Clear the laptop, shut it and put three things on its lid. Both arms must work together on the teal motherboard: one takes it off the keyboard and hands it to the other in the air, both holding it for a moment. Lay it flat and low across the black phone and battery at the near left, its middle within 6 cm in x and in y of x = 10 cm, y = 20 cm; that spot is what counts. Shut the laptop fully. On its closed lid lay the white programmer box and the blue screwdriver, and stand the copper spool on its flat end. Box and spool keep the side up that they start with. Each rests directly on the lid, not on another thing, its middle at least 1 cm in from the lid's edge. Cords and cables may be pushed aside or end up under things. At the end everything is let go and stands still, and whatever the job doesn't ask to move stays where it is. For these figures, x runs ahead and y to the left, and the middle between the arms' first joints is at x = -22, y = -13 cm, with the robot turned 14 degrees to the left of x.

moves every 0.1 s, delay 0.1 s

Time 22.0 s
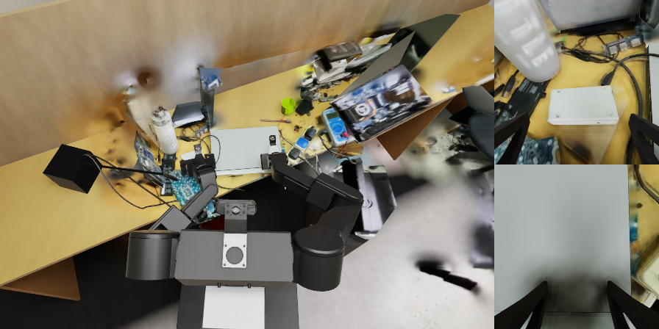C562 R534798414495587548599499512060e595741348 L449790412459553575591519536100e421772323

R503505497 L502494502
R502503498 L502494502
R502503498 L503496502
R502503498 L503496501
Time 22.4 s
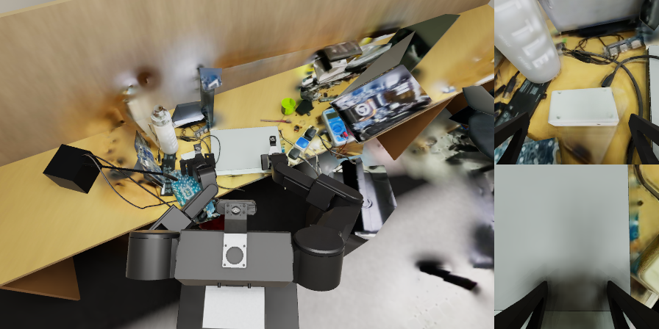C562 R534798413495587548599499511060e595742348 L449789413459552575591519537100e421772323

R502503498 L502498500
R502502498
R501502498
R500502498
R500502498
R500502498
R499496499 L499502503
R499490500 L498504505
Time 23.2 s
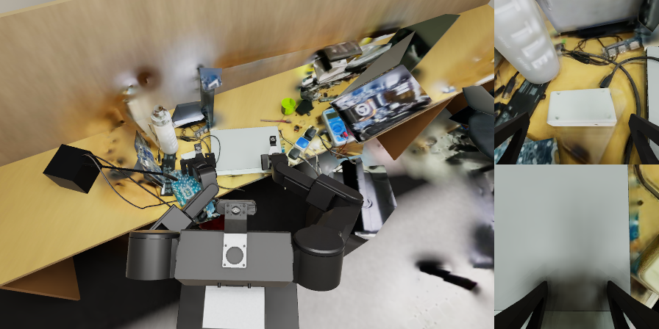C562 R534798413495588548599500511060e595742348 L449789413459552575591519537100e422772323

R498475504 L496510508499498499500
R495460509502500501500 L494514511
R498454526508505500500 L493517513498498501500
R504455540513510500500 L491517513498497501500
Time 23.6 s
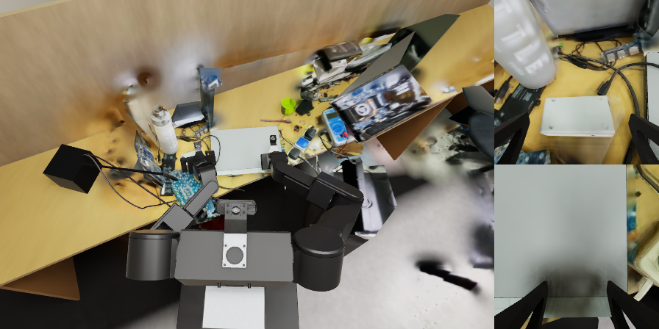C562 R535794412497590544600500508060e594740349 L449790417459551576591517537100e423772325

R510468549515516498500 L492516509498498501500
R511477554515520498500 L494513506
R513481557514519499500 L494511503
R519479559514518499500e470503514 L494509503
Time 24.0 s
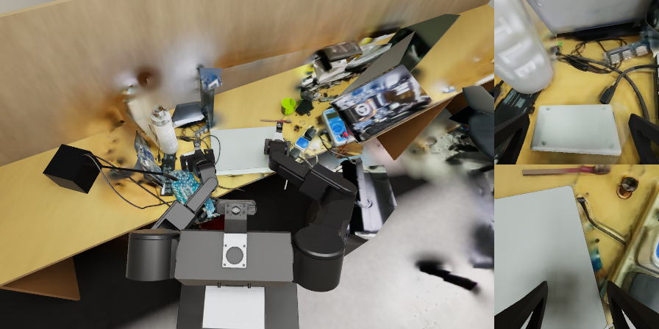C562 R540788428512582556599497484060e588738354 L447794420458551575591518538100e425772326

R529482559511517498500e472500513 L494507502
R529488557509515499500 L494507500
R535489557508513499500 L493507499499499499500
R538489557506510500500 L492508498
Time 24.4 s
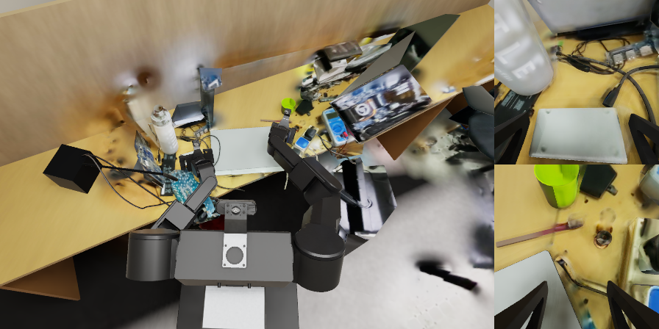C562 R551786449526574563593498464060e577739359 L446795422458551575591517539100e425771326

R537492549504509499500 L492508497500499497500
R533496539503509499500 L493509498501500495500
R517502521502505500500 L493509495501499494500
R507505507501503500500 L495508495501499493500
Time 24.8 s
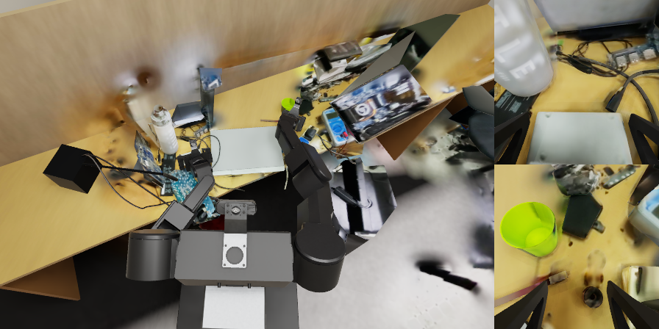C562 R564788465532570564590498456060e569733366 L444796422461552576591511539100e425772325

R500500505 L497506497502500493500
R495498504 L499506497502500493500
R492493505 L500506496501500496500
R492490506 L501504496
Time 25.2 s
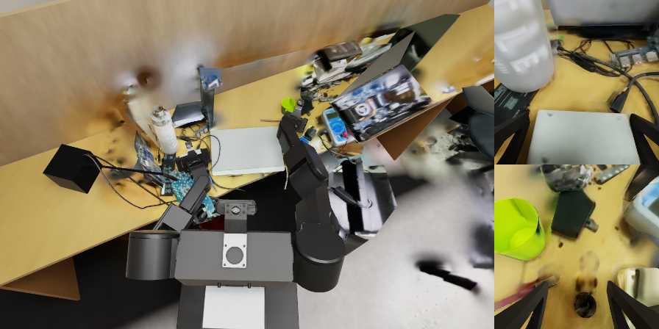C562 R566791465534570562589498454060e566732367 L443798422465552578592502540100e424773322

R493489507 L501504496
R493489507 L501503497
R493489507 L501504497
R494489506 L501504497
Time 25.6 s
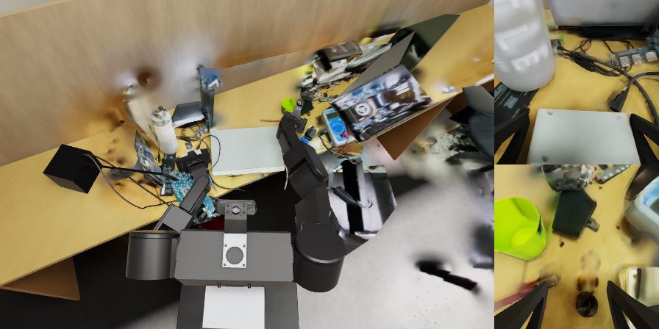C562 R566791465534570563589498454060e566732367 L443798422465552578592502540100e424774321

R496492504 L501504497
R499493504 L501502498
R498493504
R499494503
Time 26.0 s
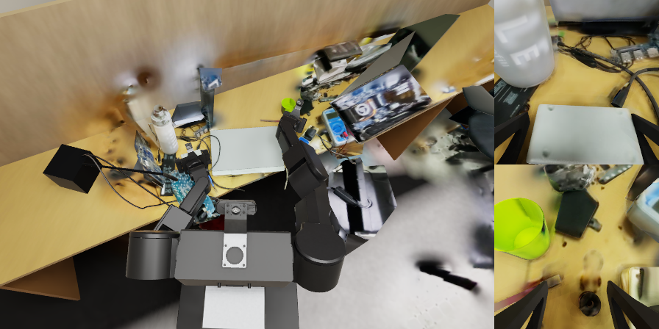C562 R565791465534570563589499454060e566732367 L443798421466553578592502540100e424774320

R499497501
hold
hold
R502501499
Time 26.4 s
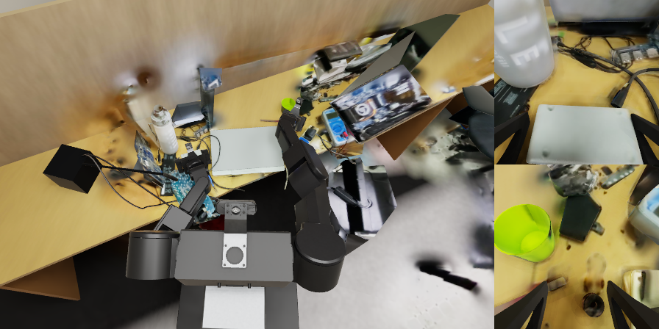C562 R564789466533569564589499455060e566731367 L443798421466553578592501540100e424774320

R502501499
R502501500
hold
R502501499
R502501499
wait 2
L500500500500500500480
L500500500500500500480
L499501500500500500490
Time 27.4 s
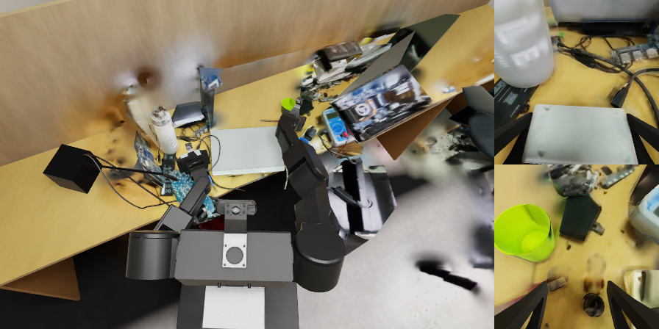C562 R564789466533569564589499455060e566731367 L443798421466553578592501540090e424774320

L499500500500500500490
L500501500500500500490
R499502500 L500493498
R498503499 L501487496
R499505498 L511476495501502501490
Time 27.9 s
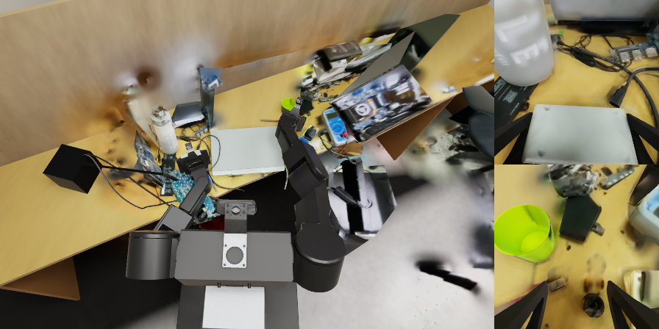C562 R564789466533569564589499455060e566731367 L444798421466554577592500540090e425774321

R497505498 L523470494501505501490
R495508497 L545476497502510501490
R493511496 L560484501504513501490
R491515494 L568491508502515500490
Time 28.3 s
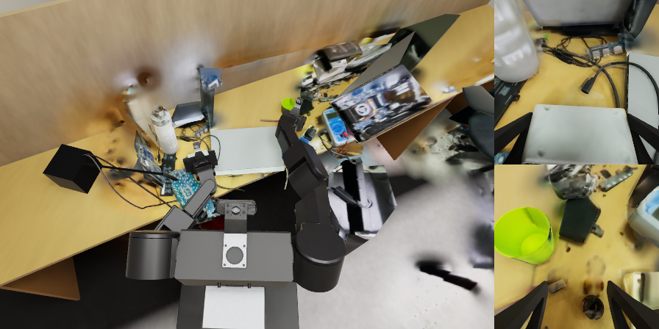C562 R564789466534568565589499455060e565732367 L456791417472555579595502532090e426773322

R491517493 L572493514501516500490
R492515493 L561493528502515501490
R493514493 L554498537501515501490
R495512495 L535508530500510502490
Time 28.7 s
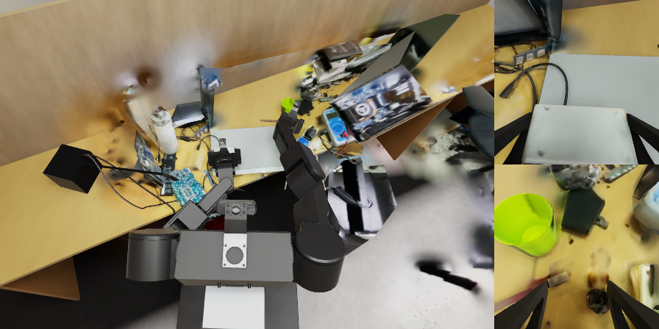C562 R562793465534568565589499455060e564733367 L485788423494553585600499508090e437773329

R495511495 L520516521499505503490
R496510495 L506521509498502503490
R496510495 L499519503
R496510495 L497512501e497498504
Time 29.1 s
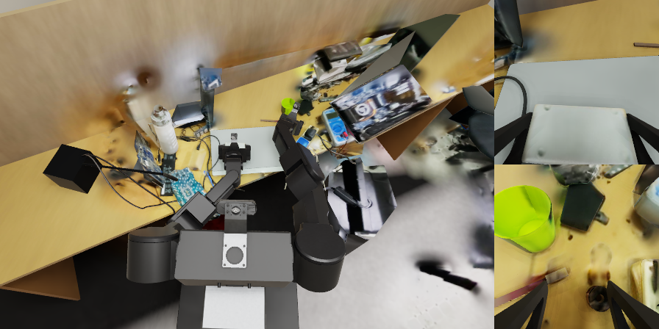C562 R562794464534568565589499455060e563734366 L494792430500553585600500500090e443770335

R496510495 L498510501e497497504
R496510495 L496508502
R495510495 L493504504
R495507496 L493503503
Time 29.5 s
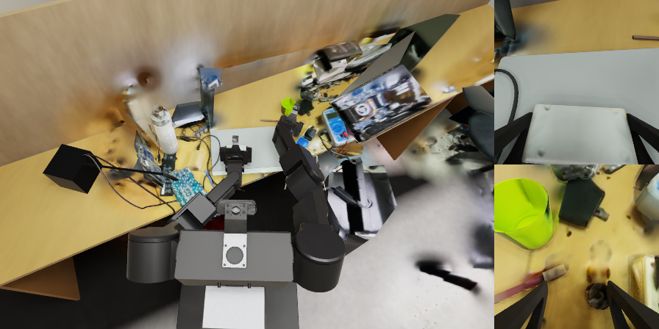C562 R562796464534568565589499455060e563735366 L495795429501553585600499499090e443770335

R495507496 L493502503
R495507497 L493502503
R495507497 L493502503
R496507496 L493502503
R496506496 L495501503
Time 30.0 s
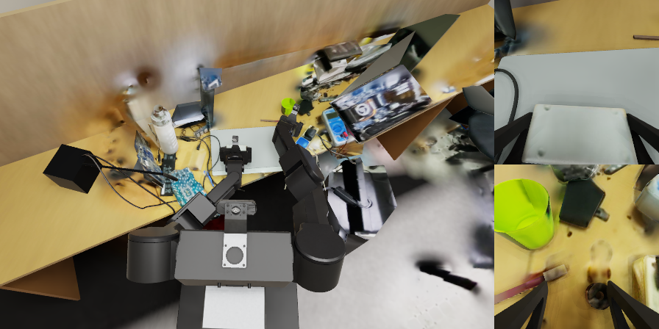C562 R562796464534568565589499455060e563735366 L495795430501553585600500499090e443770336

R497506497 L496501502
R497506497 L496501501
R497506497 L497501501
R498506497 L497501501
R498505497 L497501501
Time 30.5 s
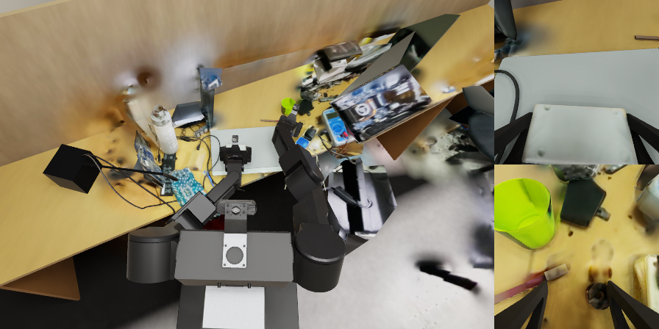C562 R561796464534568566589500455060e563735366 L495795430500553585600500500090e443770336

R499505497 L497501500
R500505497
R500505497
R499505497
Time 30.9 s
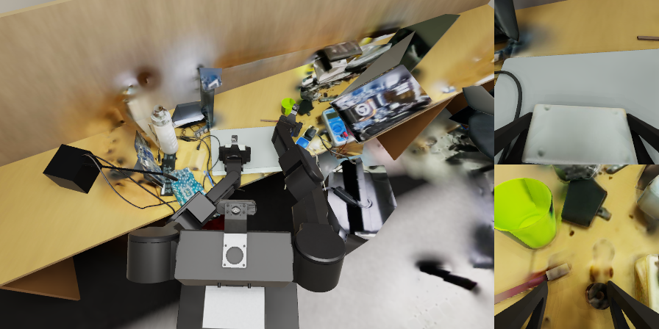C562 R561796464534568566589500455060e563735366 L494795430500553585600501500090e443770336

R500505497
R497506496 L501500500500500500514
R494505496 L501500500500500500511
R488505495 L501500500500500500509
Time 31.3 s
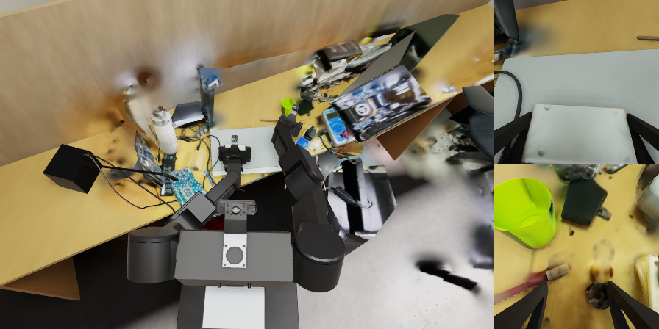C562 R561796464534568565589500454060e562735366 L494795430500553585600501500095e443770336

R483505494
R479505495 L501496497
R479506495 L501492494
R481506494 L502481486
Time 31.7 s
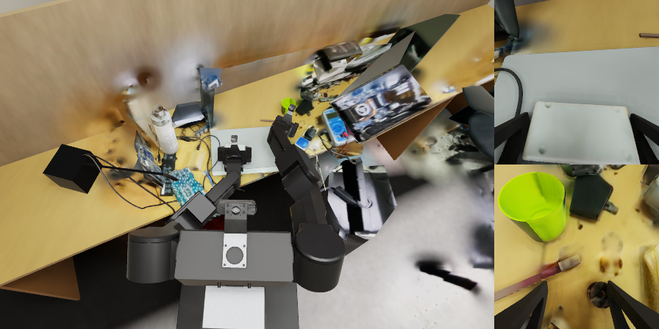C562 R556796463534568565589500454060e560736366 L493796430499554584600501501100e442770336

R484506494 L503470481
R488506495 L502471468505503498469e480505487
R490506496 L498476459506504498469e474508479
R495502498 L492484448507506499482
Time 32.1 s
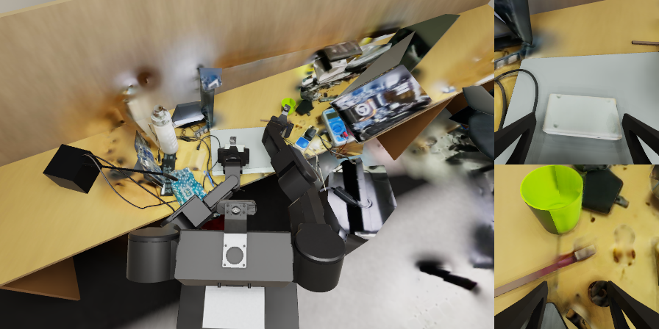C562 R550796462533568565589501454060e557736366 L492787422499552585600501500077e437771333

R499498500 L491488443509506498500
R502487505 L489490439509506498500
R504477510 L489491439508507498500
R518476511502503498500 L485489440509507498500
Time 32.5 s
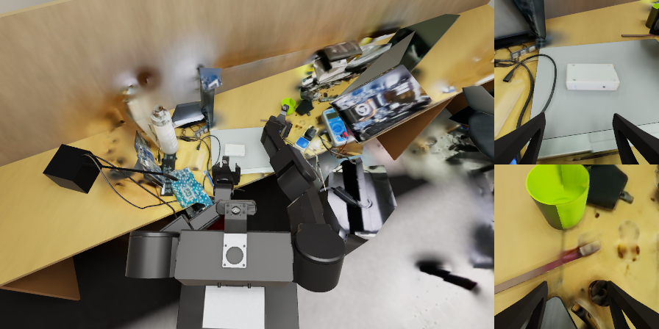C562 R549796462532571563589501454060e557735366 L486785400505543590600501494067e424775317

R533478510503507498500 L483489440508506498500
R535483508503507498500 L481490440505506498500
R539489506503508498500 L481489441505506498500
R531500502503506498500 L478488443505506498500
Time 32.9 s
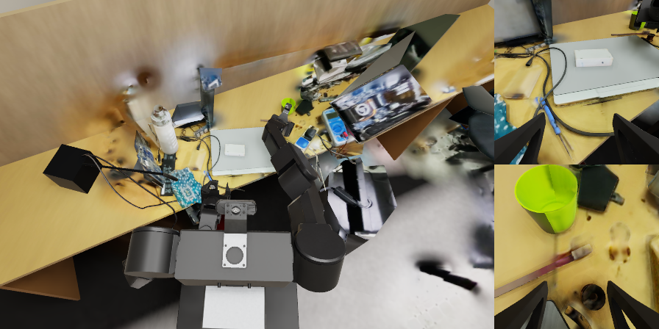C562 R553795462535572561587501450060e557734367 L477783378513534593599502486067e408773297

R518506499502504498500 L478491443503506498500
R510505499 L478491446501505498500
R510506497 L479491449501505498500
R508502499 L484491457501505497500
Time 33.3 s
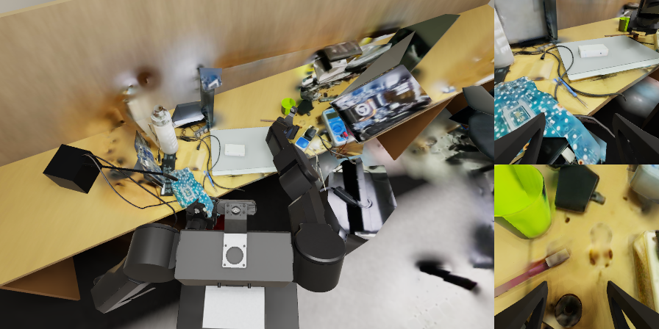C562 R559799460539570560584500446060e558735366 L467780357520528594598502479067e393763281

R507497503 L486493464500504499500
R506493505 L492493476
R507493504 L496495484500501498500
R507493505 L500495492
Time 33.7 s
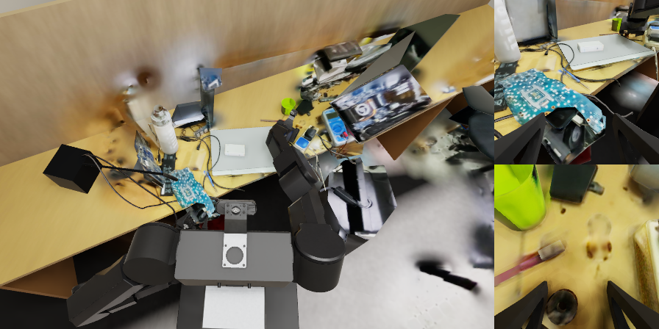C562 R559801459539571559584500446060e558737365 L461779345524527593597502475067e384754274

R506493505 L500497496
R506493504 L501496498
R506493504 L501496498
R506493504 L501496498
R506493504 L501496498
